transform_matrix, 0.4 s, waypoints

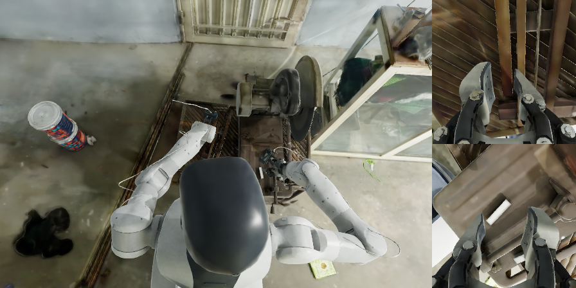R 347 -242 149, 34 48 -81, 82 -57 0, 46. L 526 50 72, 35 -10 -93, -25 -97 1, 24. Camera -25 8 1343, 37 0 -93, 6 -100 2
right matrix: 0.461 0.820 0.338 0.347 0.667 -0.572 0.478 -0.242 0.585 0.005 -0.811 0.149; gripper: 0.046
left matrix: 0.904 -0.251 0.347 0.526 -0.232 -0.968 -0.096 0.050 0.360 0.006 -0.933 0.072; gripper: 0.024

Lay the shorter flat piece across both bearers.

right matrix: 0.462 0.820 0.338 0.347 0.666 -0.572 0.478 -0.242 0.586 0.005 -0.811 0.149; gripper: 0.047
left matrix: 0.906 -0.250 0.341 0.528 -0.234 -0.968 -0.090 0.047 0.352 0.002 -0.936 0.069; gripper: 0.023
